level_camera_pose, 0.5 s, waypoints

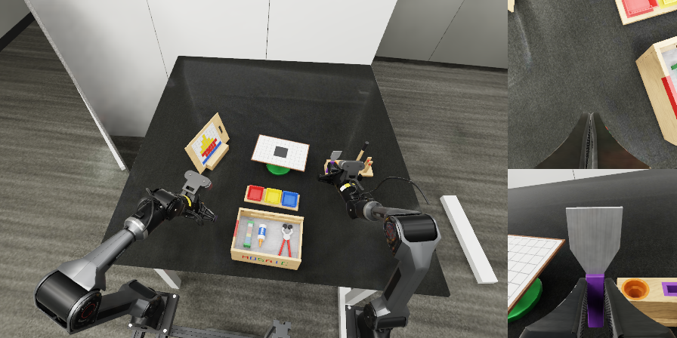R 308 866 620, -15 30 94, 98 15 11, 13. L -150 809 413, 22 88 41, 89 0 -46, 0. Camera 999, 2 82 57, 100 -2 0
R577716405485530594598515511013 L463702353522588541589500454000

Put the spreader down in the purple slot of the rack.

R597720408502517599600500498000 L463702353522589541589500454000
